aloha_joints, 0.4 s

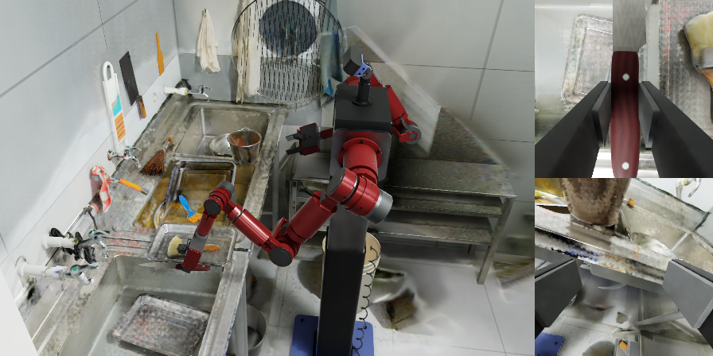R joints 52 -92 77 115 -51 -16 -155, 288 -427 199, 92 1 -39, 13 -95 30, 78. L joints -121 -91 101 -98 0 107 -12, 533 453 228, 37 2 -93, 2 -100 -1, 23. Camera 110 1553 1364, 12 -82 -56, -99 -14 0
[-2.115, -1.590, 1.761, -1.704, 0.002, 1.874, -0.204, 0.30, 0.912, -1.611, 1.340, 2.011, -0.889, -0.273, -2.699, 1.00]

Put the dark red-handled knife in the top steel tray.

[-2.168, -1.690, 1.854, -1.772, 0.051, 2.004, -0.267, 0.00, 0.912, -1.611, 1.340, 2.011, -0.889, -0.273, -2.699, 1.00]
